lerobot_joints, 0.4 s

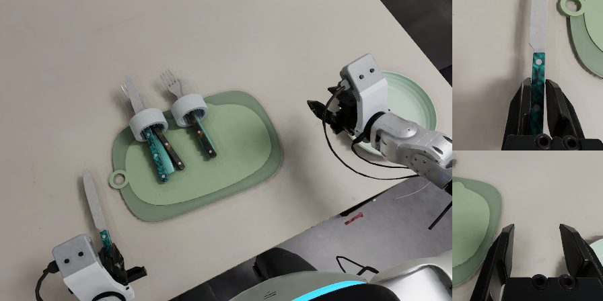R joints 3 -81 11 -18 83 17 -8, 322 -246 104, 85 17 -50, 19 -98 -1, 44. L joints 19 87 -28 -46 -83 -2 44, 225 200 37, 74 -1 -67, 1 -100 3, 13. Camera 86 39 675, 34 -14 -93, -38 -92 0
{"right_j1.pos": 3.1, "right_j2.pos": -81.0, "right_j3.pos": 11.2, "right_j4.pos": -18.0, "right_j5.pos": 83.1, "right_j6.pos": 17.4, "right_j7.pos": -7.6, "right_grip.pos": 53, "left_j1.pos": 19.1, "left_j2.pos": 87.2, "left_j3.pos": -28.1, "left_j4.pos": -45.7, "left_j5.pos": -82.7, "left_j6.pos": -1.7, "left_j7.pos": 44.4, "left_grip.pos": 16}

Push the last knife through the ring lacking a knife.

{"right_j1.pos": 3.1, "right_j2.pos": -81.0, "right_j3.pos": 11.2, "right_j4.pos": -18.0, "right_j5.pos": 83.1, "right_j6.pos": 17.4, "right_j7.pos": -7.6, "right_grip.pos": 53, "left_j1.pos": 18.9, "left_j2.pos": 87.3, "left_j3.pos": -27.6, "left_j4.pos": -45.8, "left_j5.pos": -82.8, "left_j6.pos": -1.9, "left_j7.pos": 44.4, "left_grip.pos": 0}
